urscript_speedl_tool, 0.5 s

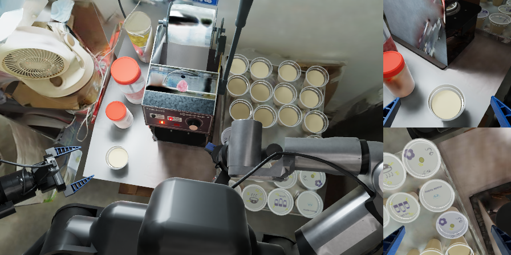R 113 846 88, 0 100 0, -88 0 47, 100. L -353 892 90, 78 46 43, 49 0 -87, 101. Camera 1128, 0 97 23, 100 0 0

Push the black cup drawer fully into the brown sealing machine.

halt
